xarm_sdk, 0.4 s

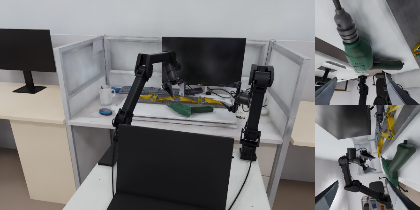R 308 -189 144, 50 86 -2, -14 6 -99, 88. L 343 70 107, -31 -38 -87, 80 -60 -2, 87. Camera -964 -97 593, 90 20 -39, 22 -98 1
right.set_servo_cartesian([308.3, -188.7, 144.0, -91.1, 8.6, -30.4])
right.set_gripper_position(850)
left.set_servo_cartesian([343.3, 70.4, 106.6, -178.8, 29.5, 53.7])
left.set_gripper_position(839)

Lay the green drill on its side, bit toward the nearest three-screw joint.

right.set_servo_cartesian([308.4, -188.7, 143.9, -91.2, 8.7, -30.3])
right.set_gripper_position(846)
left.set_servo_cartesian([346.1, 82.3, 100.0, -177.0, 25.8, 54.4])
left.set_gripper_position(850)
